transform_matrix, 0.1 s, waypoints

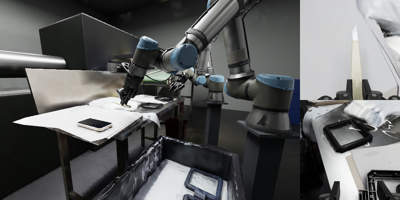R 381 -267 104, 58 55 -60, 71 -70 5, 55. L 657 277 105, 46 -32 -83, -56 -83 0, 17. Camera 452 901 238, 11 -98 -18, -99 -11 0
right matrix: 0.399 0.710 0.580 0.381 0.454 -0.703 0.547 -0.267 0.796 0.045 -0.603 0.104; gripper: 0.055
left matrix: 0.687 -0.563 0.459 0.657 -0.466 -0.826 -0.316 0.277 0.558 0.003 -0.830 0.105; gripper: 0.017

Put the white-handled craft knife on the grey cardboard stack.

right matrix: 0.461 0.596 0.657 0.370 0.364 -0.803 0.473 -0.315 0.809 0.021 -0.587 0.092
left matrix: 0.751 -0.432 0.499 0.676 -0.358 -0.902 -0.243 0.315 0.555 0.004 -0.832 0.090; gripper: 0.000
